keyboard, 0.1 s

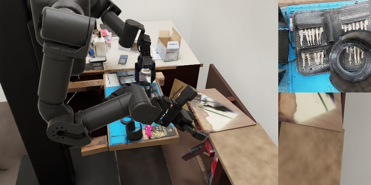R 258 740 750, 76 60 23, 29 -1 -96, 108. L 32 814 1195, 0 100 0, -99 0 -10, 66. Camera 836, 0 60 80, 100 0 0

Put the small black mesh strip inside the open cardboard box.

L> f2 x1
